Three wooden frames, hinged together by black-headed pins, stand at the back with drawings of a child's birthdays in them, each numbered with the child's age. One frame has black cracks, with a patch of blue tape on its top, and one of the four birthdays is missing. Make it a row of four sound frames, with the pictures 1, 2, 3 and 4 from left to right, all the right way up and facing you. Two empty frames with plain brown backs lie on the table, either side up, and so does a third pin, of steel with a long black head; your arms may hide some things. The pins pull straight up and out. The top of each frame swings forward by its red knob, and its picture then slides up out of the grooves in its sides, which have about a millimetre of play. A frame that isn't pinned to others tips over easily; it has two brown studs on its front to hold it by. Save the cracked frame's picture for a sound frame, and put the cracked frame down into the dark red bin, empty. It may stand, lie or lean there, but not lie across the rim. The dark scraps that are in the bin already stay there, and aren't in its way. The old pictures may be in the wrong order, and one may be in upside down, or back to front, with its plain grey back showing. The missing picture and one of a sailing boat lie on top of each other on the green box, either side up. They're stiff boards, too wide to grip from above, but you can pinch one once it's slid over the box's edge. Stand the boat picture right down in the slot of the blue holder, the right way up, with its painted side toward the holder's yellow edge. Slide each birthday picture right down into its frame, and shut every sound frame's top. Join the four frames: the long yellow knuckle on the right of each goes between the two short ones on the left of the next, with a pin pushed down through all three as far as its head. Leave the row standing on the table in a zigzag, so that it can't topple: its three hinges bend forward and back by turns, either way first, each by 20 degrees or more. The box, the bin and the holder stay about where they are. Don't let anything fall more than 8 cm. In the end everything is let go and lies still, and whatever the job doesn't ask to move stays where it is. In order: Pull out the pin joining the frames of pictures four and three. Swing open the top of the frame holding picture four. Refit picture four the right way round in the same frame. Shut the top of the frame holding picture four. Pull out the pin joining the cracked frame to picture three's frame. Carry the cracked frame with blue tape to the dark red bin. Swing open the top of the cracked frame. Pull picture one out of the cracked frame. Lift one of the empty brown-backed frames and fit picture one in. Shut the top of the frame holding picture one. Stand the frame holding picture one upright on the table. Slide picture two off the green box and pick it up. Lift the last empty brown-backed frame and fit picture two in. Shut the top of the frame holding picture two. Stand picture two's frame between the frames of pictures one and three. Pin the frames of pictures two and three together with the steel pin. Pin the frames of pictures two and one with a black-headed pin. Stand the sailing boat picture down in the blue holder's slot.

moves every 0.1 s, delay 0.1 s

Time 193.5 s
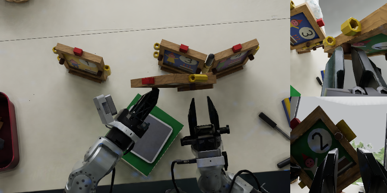C573 R530672301481440578598485512024e576694237 L512687309561499580526406479011e465707237

R521509506479493499500 L493503504497496506490
R522509505478493500500 L486506507494491511490
R522508505479493500500 L481509510491488515490e504498510
R523507505479493500500 L479511510490487517490e505497512
R523506506480493500500 L478512511489486518490
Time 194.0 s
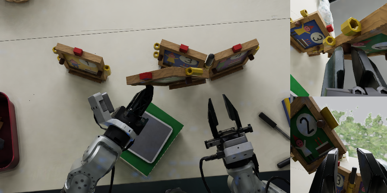C573 R539676303467469589594484529024e588677234 L508688311553512584538408489011e465706240

R524506505480494500500 L478512510489486518490
R525506506480494500500 L478512510489486518490
R525506506480494499500 L478512509489486517490
R519502506488498500500 L478514509489486518490
R513499505496501501500 L477516510488486518490
